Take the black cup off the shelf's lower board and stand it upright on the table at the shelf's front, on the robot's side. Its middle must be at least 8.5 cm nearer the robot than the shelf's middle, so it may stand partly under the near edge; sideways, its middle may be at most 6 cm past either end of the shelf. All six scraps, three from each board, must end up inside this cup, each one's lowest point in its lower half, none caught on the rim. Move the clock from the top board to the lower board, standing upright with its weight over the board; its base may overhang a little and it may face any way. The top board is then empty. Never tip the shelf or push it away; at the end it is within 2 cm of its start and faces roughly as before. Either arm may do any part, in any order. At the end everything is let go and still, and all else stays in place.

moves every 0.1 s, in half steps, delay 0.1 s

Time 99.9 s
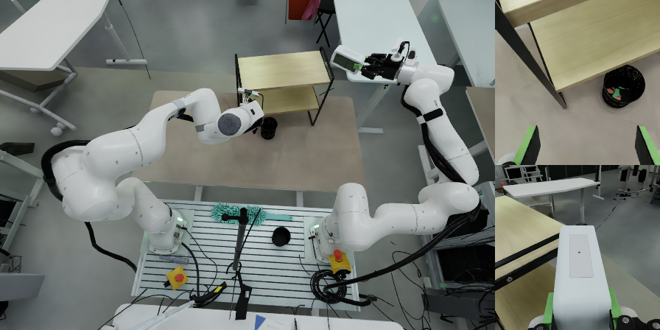C565 R620696464418521554554495584048e681716316 L503721409517575564596500473082e393652307

R506548508498476498490
R511560513498474500490e491504547
R507558518498472502490e485500555
R499556508498470498490
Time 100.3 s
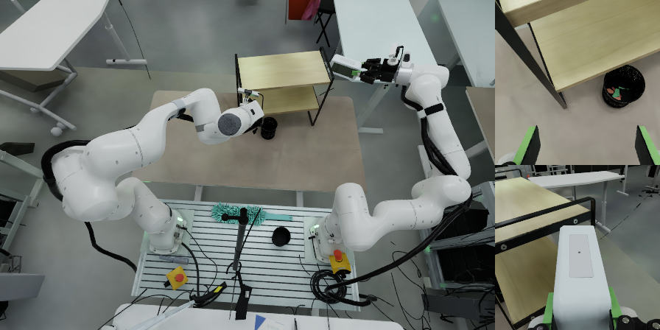C565 R620708465411523540540497591048e680720323 L503721409517575564596500473082e393652307

R502540506498476498490
R503548512498476502490
R500554506498472500490e470498566
R504546508498476500490e470490560
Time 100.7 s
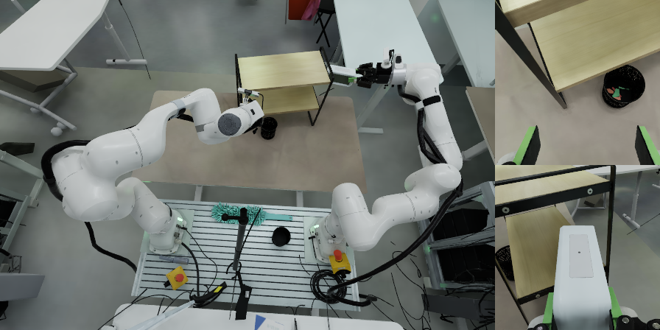C565 R620720465406526521522499598048e676721334 L503721409517575564596500473082e393652307

R487534513500480500490
R466536506500478498490
R470536508498482500490
R461514511500492502490
